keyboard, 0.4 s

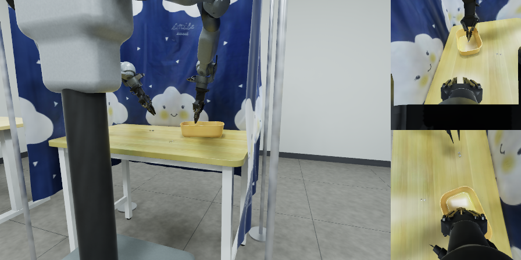R 1 190 1264, -18 98 9, 41 -1 91, 7. L -250 151 1365, 53 85 7, -16 18 -97, 26. Camera 265, 0 18 98, 100 1 0

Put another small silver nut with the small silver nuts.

R> a27 r10 s49 k1 q10 l4 x7
